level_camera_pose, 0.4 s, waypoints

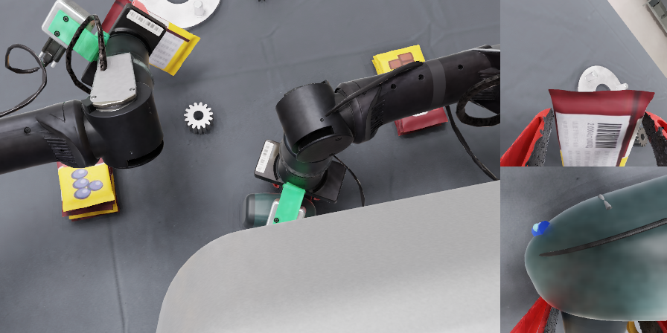R 68 761 195, -1 100 -4, -95 1 31, 49. L -160 632 366, -18 59 79, 60 -57 56, 66. Camera 785, 0 96 28, 100 0 0
R517690299499600496405501531049 L460658341482559579560443556066

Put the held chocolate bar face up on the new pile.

R517674299495600496405497531088 L465653339507572569567445550025
